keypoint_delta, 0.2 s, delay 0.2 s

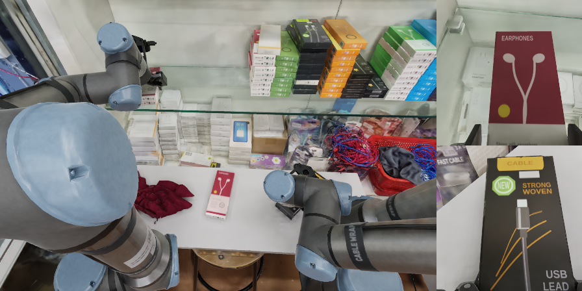R 262 752 403, 41 85 33, 63 0 -77, 71. L -261 499 714, -5 84 55, 100 0 9, 88. Camera 773, -1 75 66, 100 2 0

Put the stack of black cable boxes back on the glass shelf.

R501499499526500469474500531 L500501500500501500500501500
